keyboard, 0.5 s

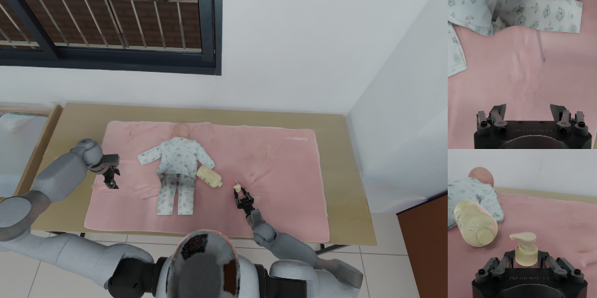R 93 1292 459, -35 34 87, 93 1 37, 34. L -489 1167 447, 5 100 1, 11 0 -99, 69. Camera 1333, 1 88 47, 100 -2 0

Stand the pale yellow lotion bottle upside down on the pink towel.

R> d1 f17 x3 L> a11 f37 s1 e1 j2 x1
